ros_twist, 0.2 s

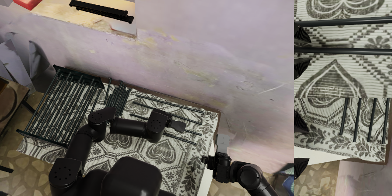R 315 -280 187, 33 5 -94, 15 -99 0, 48. L 426 -4 25, 0 1 -100, -100 3 0, 30. Camera 12 -63 1303, 42 13 -90, 30 -95 0

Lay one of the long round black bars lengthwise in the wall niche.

right_twist: {linear: {x: 0.000, y: 0.000, z: 0.000}, angular: {x: 0.00, y: 0.00, z: 0.00}}
right_gripper: {position: 0.049}
left_twist: {linear: {x: 0.004, y: -0.001, z: -0.019}, angular: {x: 0.00, y: 0.00, z: 0.00}}
left_gripper: {position: 0.030}
